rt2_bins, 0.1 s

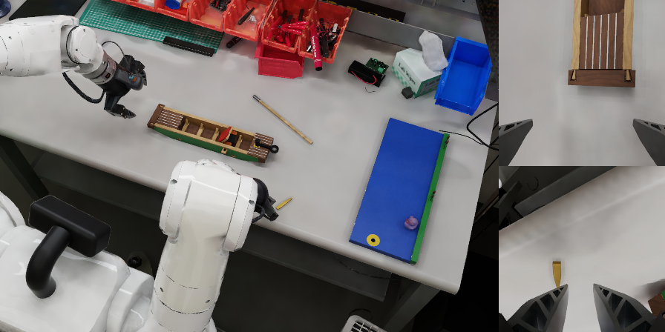R 435 -155 50, 52 -17 -84, 33 94 2, 20. L 505 264 86, 33 -17 -93, -94 -17 -30, 81. Camera -101 -397 1181, 45 24 -86, 48 -88 0

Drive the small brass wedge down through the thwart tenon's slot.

0 125 126 127 128 130 124 195 128 128 128 128 128 128 5
